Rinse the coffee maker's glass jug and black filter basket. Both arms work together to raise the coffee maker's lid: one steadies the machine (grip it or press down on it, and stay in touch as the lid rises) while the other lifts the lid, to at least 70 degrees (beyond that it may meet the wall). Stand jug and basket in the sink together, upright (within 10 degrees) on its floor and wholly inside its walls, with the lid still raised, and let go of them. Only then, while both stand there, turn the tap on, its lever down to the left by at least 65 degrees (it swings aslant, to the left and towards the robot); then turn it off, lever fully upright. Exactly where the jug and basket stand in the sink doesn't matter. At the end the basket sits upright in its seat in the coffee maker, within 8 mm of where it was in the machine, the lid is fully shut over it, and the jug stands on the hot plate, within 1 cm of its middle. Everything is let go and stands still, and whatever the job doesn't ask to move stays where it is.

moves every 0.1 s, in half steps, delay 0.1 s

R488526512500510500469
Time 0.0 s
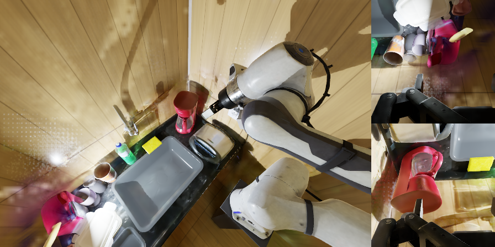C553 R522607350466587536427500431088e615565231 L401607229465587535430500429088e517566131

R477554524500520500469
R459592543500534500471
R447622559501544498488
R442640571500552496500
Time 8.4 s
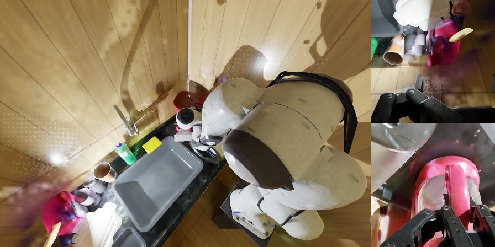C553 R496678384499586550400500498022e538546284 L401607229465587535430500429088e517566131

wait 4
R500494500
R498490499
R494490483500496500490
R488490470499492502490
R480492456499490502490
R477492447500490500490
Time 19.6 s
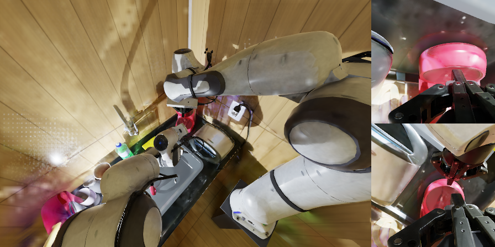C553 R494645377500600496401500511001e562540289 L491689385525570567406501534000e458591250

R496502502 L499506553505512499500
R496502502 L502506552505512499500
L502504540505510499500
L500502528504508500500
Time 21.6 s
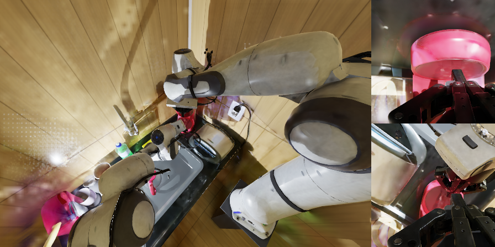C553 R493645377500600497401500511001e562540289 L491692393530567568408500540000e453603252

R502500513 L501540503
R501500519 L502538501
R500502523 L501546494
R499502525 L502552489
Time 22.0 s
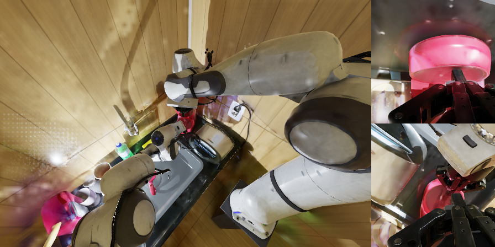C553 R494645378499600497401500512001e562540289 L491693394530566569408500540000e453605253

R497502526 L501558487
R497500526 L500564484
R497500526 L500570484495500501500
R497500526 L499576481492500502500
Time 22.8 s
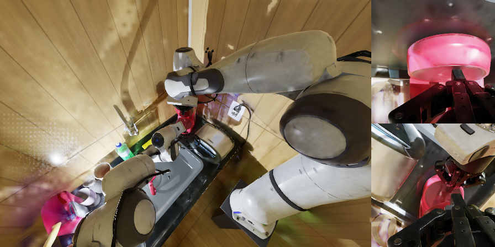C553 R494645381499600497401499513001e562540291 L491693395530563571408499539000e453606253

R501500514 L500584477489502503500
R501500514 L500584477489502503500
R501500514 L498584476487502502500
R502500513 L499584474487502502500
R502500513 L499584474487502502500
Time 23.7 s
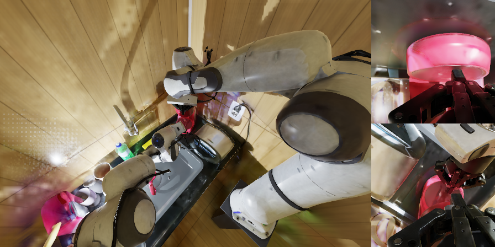C553 R493645381499600495401500511001e561541292 L491693395530563572408499539000e453607253

R504470514 L499584474487502502500
R503454515505500499500 L499584474487502502500
R504442516507502500500 L499584474487502502500
R506434522517502498500 L499584474487502502500
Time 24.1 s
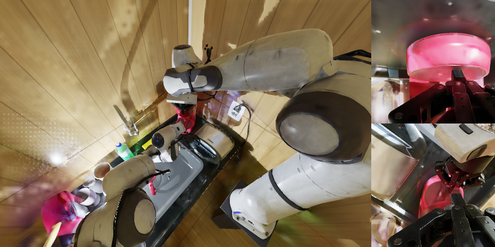C553 R493643381500600494401501511001e561540292 L491693395530563572408499539000e453607253

R511426525524502498500 L499584474487502502500
R514430527537502496500 L499584474487502502500
R514438527544504496500 L500584472487502502500
R515450525549504496500 L500584472487502502500
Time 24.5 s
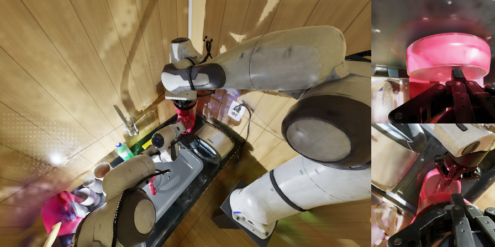C553 R492635384502600504400502510001e562540288 L491692395530563572408499539000e453607253

R518462520549504499500 L500586472487502502500
R522472513547504499500 L500584472487502502500
R524476498543504497500 L500584472487502502500
R526470495541502496500 L500584472487502502500
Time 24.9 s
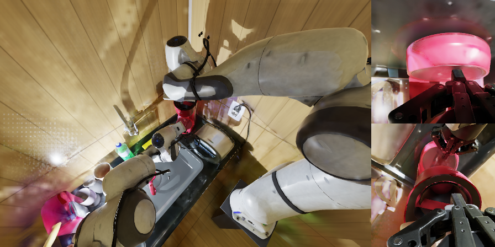C553 R492629390504596528401501510001e565539282 L491693395530563572408499539000e453607253

R529462498541502496500 L500584472487502502500
R533446515538502499500 L500584472487502502500
R537434531533504499500 L500584472487502502500
R544426551521504500500 L500584472487502502500
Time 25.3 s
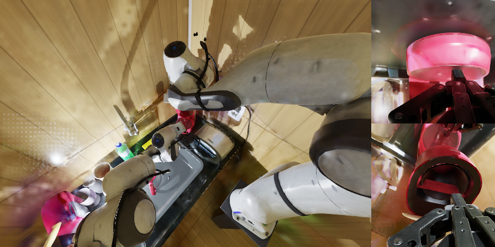C553 R494624394505590543400501510001e567538279 L491693395530563572408499539000e453607253

R547422567508504502500 L500584472487502502500
R544422584496502502500 L500584472487502502500
R543428592487500502500 L500584472487502502500
R530448587482500503500 L500584472487502502500
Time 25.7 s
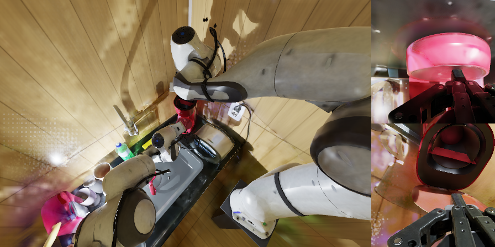C553 R503611408506590544401501511001e567539282 L491693395530563572408499539000e453607253

R517466582480500502500 L500584472487502502500
R501486554485500503500 L500584472487502502500
R491496527489500503500 L500584472487502502500
R486500504494500503500 L500584472487502502500
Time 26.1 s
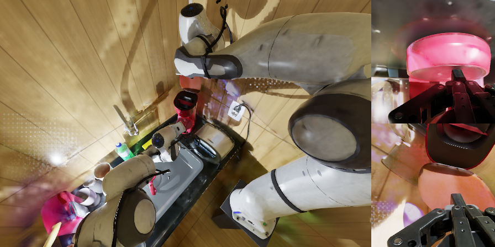C553 R506608418506592539401501512001e565539289 L491693395530563572408499539000e453607253

R488498488 L500584472487502502500
R491508464498494503516 L499554478487502502500
R491520444500488504516 L499526486487502502500
R494536431500480507514 L499500486487500502500
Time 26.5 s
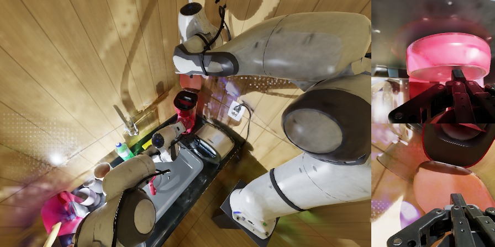C553 R505609418505593538401501510015e564540290 L491693395530563571408499539000e453606253

R501546424502474513500 L499474486487500502500
R510548427503472515500 L498470455486492504500
R518544434503472518500 L498466425486484504500
R522538446503474518500 L491470384484476504500
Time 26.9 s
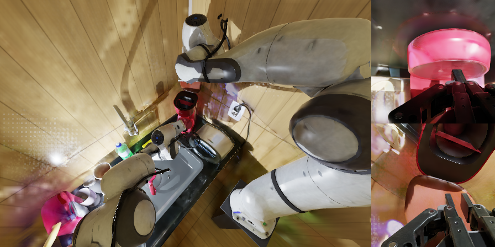C553 R503617412494593537400495496016e566539286 L491691394529566569408499540000e455601252

R520534454502474520500 L485470355482470503500
R517532459502476520500 L464460324475466504500
R515532462502476520500 L443450300469464505500
R514534464502476520500 L426438285464464507500
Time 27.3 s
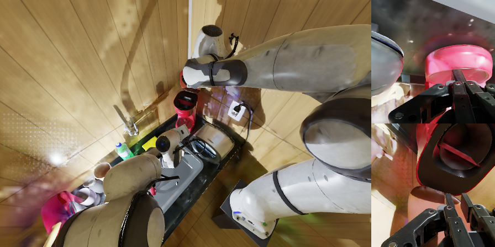C553 R505623410479592534403485481016e569538284 L492688373520574564405500530000e462580244

R512534463503474523500 L416432275464462507500
R511522465503482515500 L414430271462462506500
R509510468503490511500 L415430269462462506500
R504498470503498506500 L413426276463464504500
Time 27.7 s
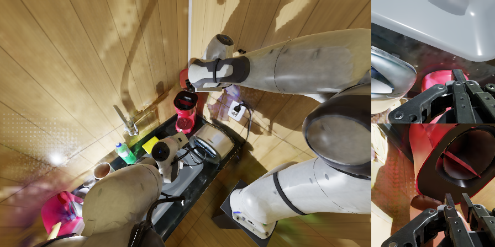C553 R507628409471590532406480472016e570538284 L483682349511584553402500520000e467561231

R499492469503500506500 L412422282466464503500
R501492470 L408416289467466501500
R504494470 L402414295468466500500
R506496471 L399412300469468498500
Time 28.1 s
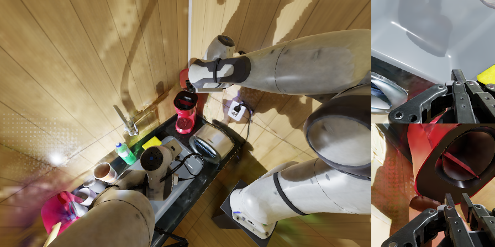C553 R506627408469589533406478472016e571538282 L470672319502594534400499506000e472545206

R507500476 L401412305471472497500
R504502486 L401412312476474498500
R503502495 L400412319480474498500
R498504503 L397412328487472495500
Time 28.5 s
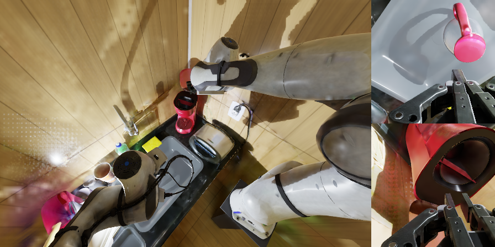C553 R507626405468589533407477472016e573538280 L456663297498598520400498498000e476539186

R498502508 L395412334491472495500
R498502508 L392412344499472495500
R498502508 L390412352505472496500
R498502508 L386412359511472497500
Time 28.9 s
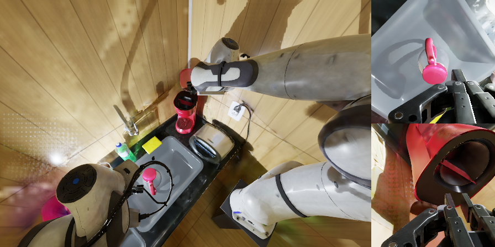C553 R507626405468589533407477472016e573538279 L436649273496599513401498484000e482539164

R496502507 L384412362513472498500
R496502507 L385416368512472500500
R496502507 L389418373513474501500
R496502507 L413434396512478500500
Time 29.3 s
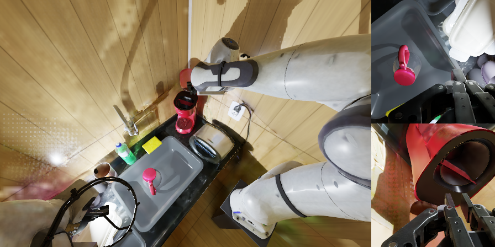C553 R507626405468589533407477472016e573538279 L418638257494599515404498472000e488542152

R496502507 L435446418512482500500
R496502507 L467464450508488498500
R496502507 L488478477506494497500
R497500505 L501488491505498499500
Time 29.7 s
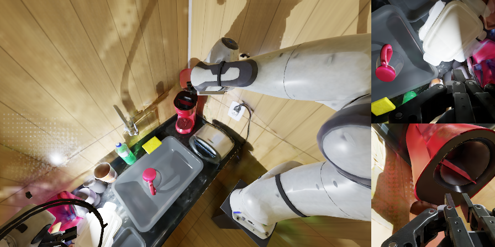C553 R507627405469589533407477472016e573538280 L409632247492598517406499466000e492545147

L503492495
L503492495
L505492496505498499500
L505492496505498499500
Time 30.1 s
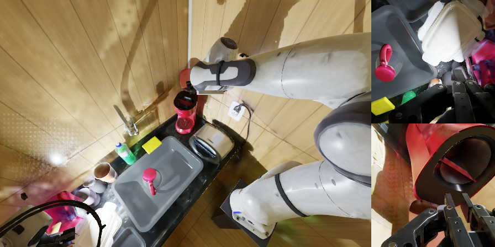C553 R506627406469589533407477472016e572538280 L409632247492598518406499466000e493545146

L506492497
L508496498
L509500501
L509504501
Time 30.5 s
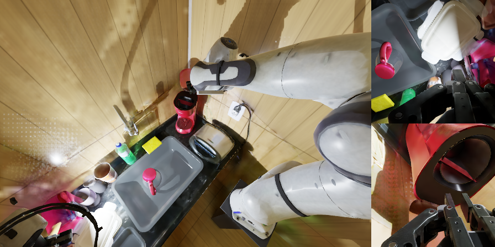C553 R506627406469589533407477472016e572538281 L409631246492598519406499465000e493546145

L506504501
L503504502
hold
hold
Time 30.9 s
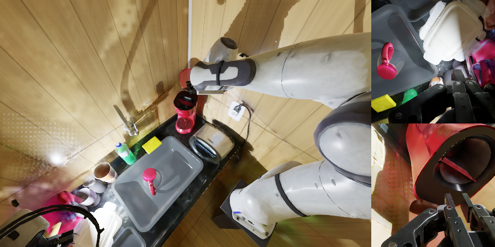C553 R506627406469589533407477472016e572538281 L410631246492598519406500465000e493546145

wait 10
R501524498
R499546497
R498566496
R497580501
R497580505
R497576510
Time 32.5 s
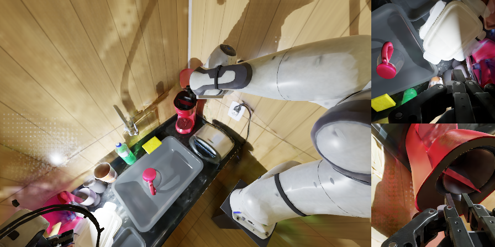C553 R506635404468589532407477473016e571538282 L410631246492598519406500465000e493546145

R495566509
R495558509
R493552508
R491550507
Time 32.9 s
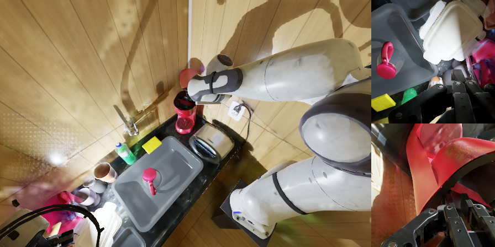C553 R505644404468589532407476473016e568539286 L410631246492598519406500465000e493546145

R493538508
R496528507
R499518509
R500512507
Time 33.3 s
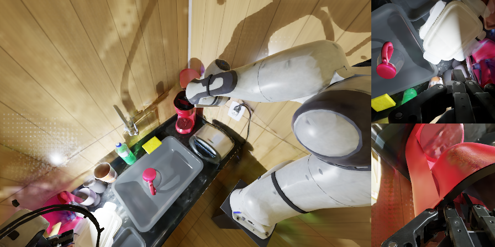C553 R505646404468589532407477473016e567539288 L410631246492598519406500465000e493546145

R500510507
R500510507
R501510505
R500510504
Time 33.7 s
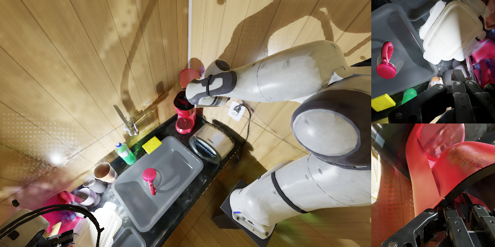C553 R505647405468589533407477472016e567539289 L410631246493598520406500465000e493546145

R501506503
hold
hold
hold
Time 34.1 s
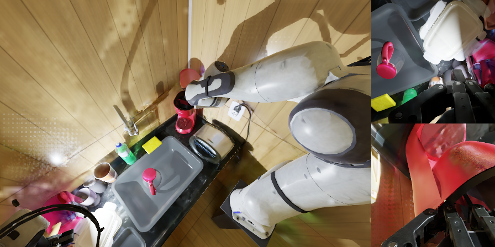C553 R505648405469589533407477472016e566539289 L410631246493598519406500465000e493546145

R503502499498500499484
R503502499498500499484
R503502499498500499486
hold
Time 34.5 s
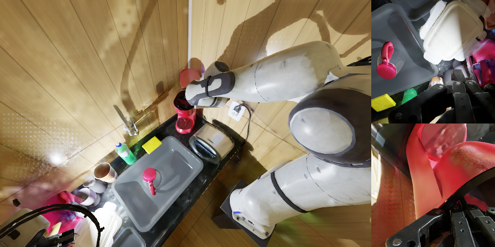C553 R505648405469589533407477472003e566539289 L410631246493598519406500465000e493546145

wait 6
R498476499
R498450499
R500422500
R503398502
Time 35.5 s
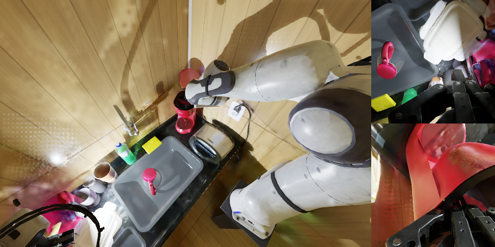C553 R504646405469590531407478471003e567539288 L410631246493598519406500465000e493546145

R506380501
R508372498
R507380495
R506392494
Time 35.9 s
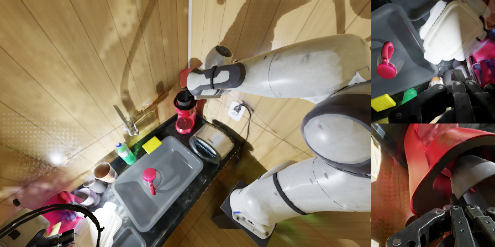C553 R504629406469590531407478471003e571538283 L410631246493598519406500465000e493546145

R505424496
R505452496
R505472499
R505482499
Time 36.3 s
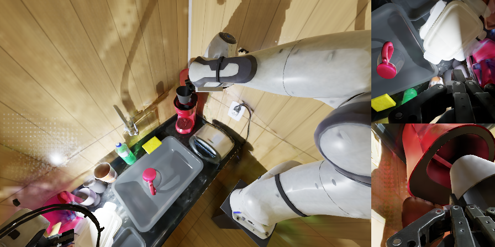C553 R504624405468590531407477471003e572538281 L410631246493598520406500465000e493546145

R504482498
R504482498
R503482499
R503482499
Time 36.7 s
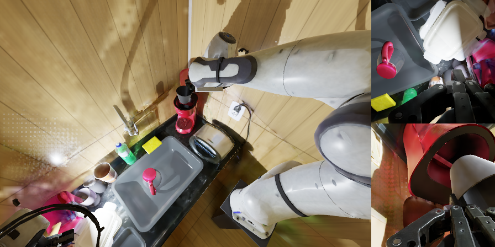C553 R504622405469590532407478472003e572538280 L410631246493598520406500465000e493546145

R503488499
R501496498
hold
R499506497
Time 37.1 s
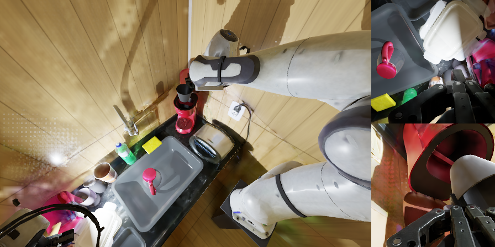C553 R505621405469589533407478472003e573538279 L410631246493598520406500465000e493546145

R501506498
R501506498
R501504498
R501504498
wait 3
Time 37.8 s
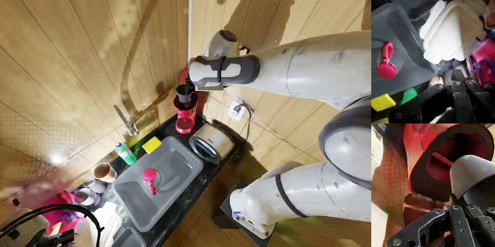C553 R505621405469589532407478472003e573538279 L410631246493598520406500465000e493546145

R488498472502480501498
R476498442502460501498
R461494405502438501498
R450488380500426504498
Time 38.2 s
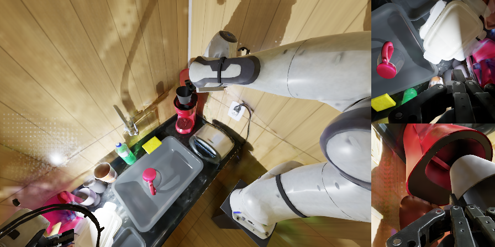C553 R503623400467590528411480459003e574538277 L410631246493598520406500465000e493546145

R445490364499420506498
R445492357498416508498
R444516349499418509498
R442536346499422509498
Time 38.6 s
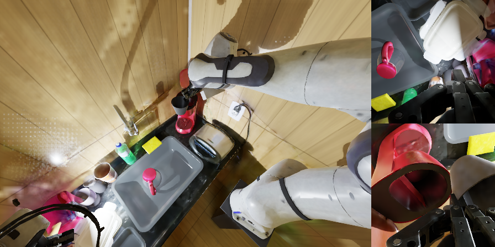C553 R494624377459591509438480424003e580538272 L410631246493598520406500465000e493546145

R444564347499434509498
R446582350499442509498
R450594355499450509498
R453596363501454510498
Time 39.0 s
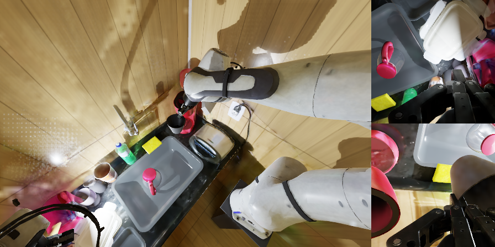C553 R486637355458591494464478409003e583539271 L410631246493598520406500465000e493546145

R452598368501456510498
R451596370501456510498
R450598371502458508498
R448602375502458508498
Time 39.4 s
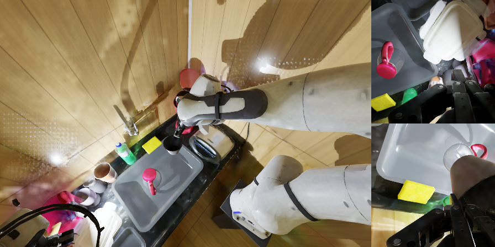C553 R481650336459590485483477404003e582538272 L410631246493598520406500465000e493546145

R447612381503460506498
R447622388501460505498
R454628413502468504498
R459632435502474501498
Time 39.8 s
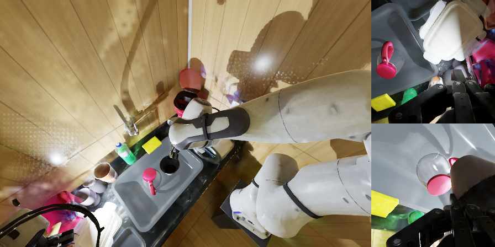C553 R475665316460589476504476403003e575538276 L410631246493598520406500465000e493546145

R469636461503482499498
R474636480503486499498
R475640499504492500498
R475646511504496500498
